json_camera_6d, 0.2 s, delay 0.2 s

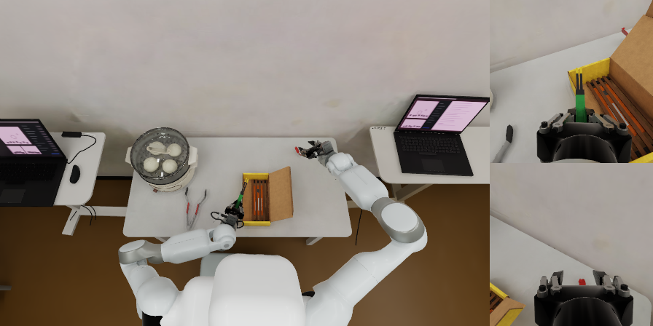R 295 -89 1326, -28 -31 91, 86 -49 10, 58. L -30 194 1349, 19 -42 89, 93 37 -2, 18. Camera 1413, 0 -43 -90
{"right": {"position": [0.295, -0.089, 1.326], "rotation": [-0.418, -0.812, -0.408, 0.864, -0.494, 0.098], "gripper": 0.058}, "left": {"position": [-0.030, 0.194, 1.349], "rotation": [0.317, -0.833, -0.454, 0.930, 0.366, -0.024], "gripper": 0.018}}

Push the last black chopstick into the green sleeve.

{"right": {"position": [0.321, -0.078, 1.375], "rotation": [-0.325, -0.843, -0.429, 0.915, -0.395, 0.084], "gripper": 0.058}, "left": {"position": [-0.003, 0.194, 1.352], "rotation": [0.243, -0.863, -0.443, 0.968, 0.247, 0.050], "gripper": 0.000}}
